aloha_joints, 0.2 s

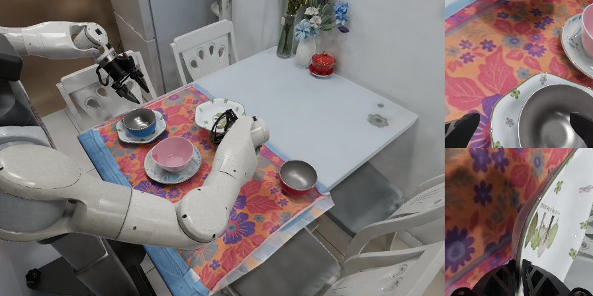R joints -35 -57 28 -67 -49 -40 23, 577 -38 103, 35 68 -64, 9 66 75, 4. L joints 68 -7 -56 -99 -48 29 -49, 406 296 140, 29 -56 -78, -81 -58 11, 79. Camera 66 -593 832, 43 52 -74, 77 -64 0
[1.189, -0.123, -0.977, -1.721, -0.844, 0.508, -0.863, 0.95, -0.618, -1.003, 0.491, -1.167, -0.863, -0.706, 0.395, 0.05]

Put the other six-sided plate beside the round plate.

[1.189, -0.123, -0.977, -1.721, -0.844, 0.508, -0.863, 0.97, -0.617, -1.005, 0.494, -1.169, -0.862, -0.704, 0.390, 0.00]
